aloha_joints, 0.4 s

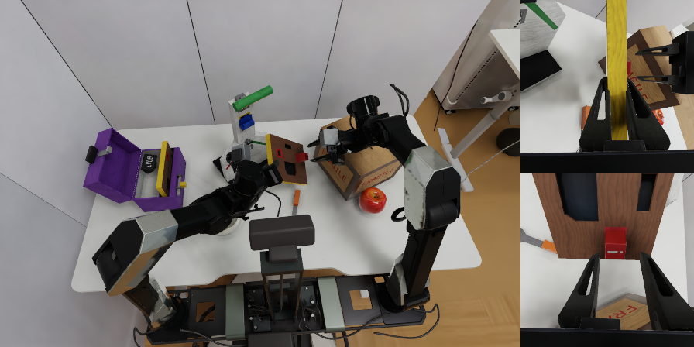R joints 13 113 -100 47 45 -75, 374 -118 169, 19 76 -62, 94 5 33, 41. L joints -56 100 -64 -13 23 -48, 319 4 204, 79 -49 -36, -19 -76 62, 16. Camera -85 49 829, 52 -1 -86, -5 -100 -2
[-0.970, 1.741, -1.125, -0.229, 0.395, -0.839, 0.17, 0.230, 1.967, -1.752, 0.813, 0.787, -1.309, 0.42]

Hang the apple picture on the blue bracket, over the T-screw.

[-0.969, 1.741, -1.125, -0.229, 0.395, -0.839, 0.00, 0.193, 1.829, -1.552, 0.675, 0.828, -1.210, 0.43]
